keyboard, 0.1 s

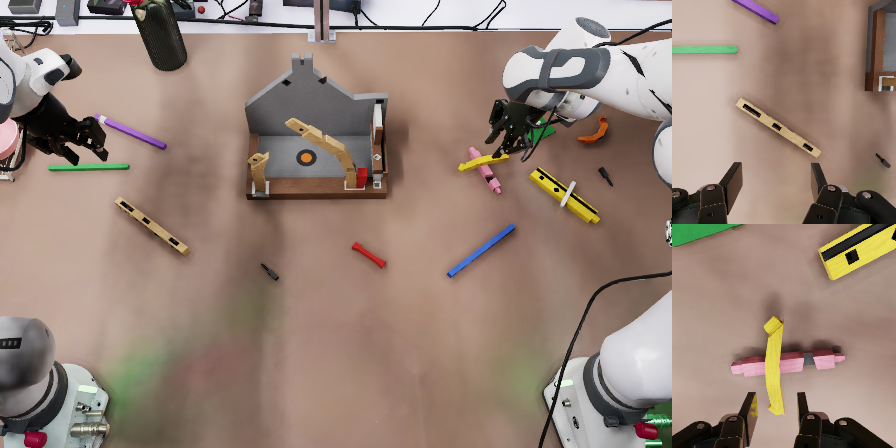R 378 1053 732, -26 96 -8, 31 0 -95, 36. L -463 889 589, 25 97 -1, 97 -25 -1, 60. Camera 1147, 1 89 45, 100 -1 0

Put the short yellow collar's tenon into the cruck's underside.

R> x1
